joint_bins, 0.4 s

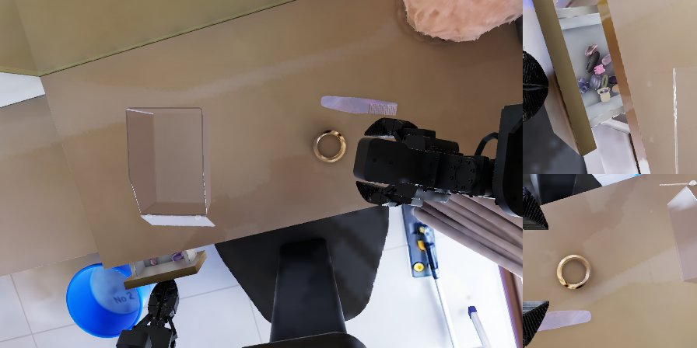R joints -62 -80 97 -148 -62 51 -5, 189 -157 140, 6 40 -92, 93 -35 -9, 71. L joints 58 48 -34 -91 25 -26 24, -19 275 -51, 58 -17 -80, -27 -96 1, 0. Camera 294 -64 855, -13 10 -99, -21 -98 -8

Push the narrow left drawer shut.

128 128 128 128 128 128 128 174 121 129 132 123 131 135 125 0
